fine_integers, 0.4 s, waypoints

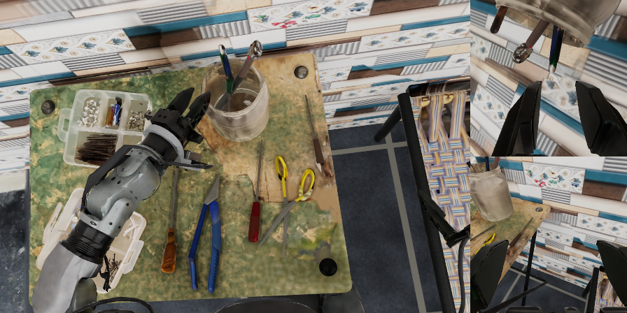R 240 -267 186, 87 41 -28, 42 -91 -5, 82. L 415 103 208, 81 -50 -31, 38 85 -36, 29. Camera 148 -9 848, 24 9 -97, -7 -99 -11
23979,-26744,18629,-22569,-4510,-16788,8177,41544,10308,20765,1566,19294,-6371,2943

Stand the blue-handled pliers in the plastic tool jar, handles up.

23979,-26752,18631,-22572,-4509,-16788,8180,31308,10559,14733,814,24570,-4423,8178
